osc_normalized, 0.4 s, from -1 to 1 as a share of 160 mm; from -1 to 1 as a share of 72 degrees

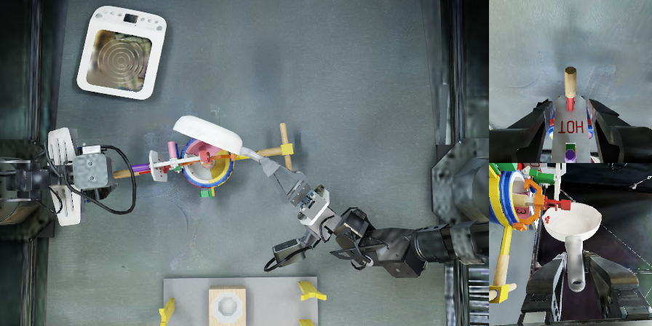R 44 -31 172, 60 80 2, -9 5 99, 23. L 29 243 108, 8 -49 -87, 99 15 0, 35. Camera 0 7 849, 7 0 -100, 0 -100 0

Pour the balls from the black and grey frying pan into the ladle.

[-0.011, 0.008, 0.001, -0.008, -0.025, -0.004, 0.73, 0.000, 0.000, 0.000, 0.000, 0.000, 0.000, -0.14]
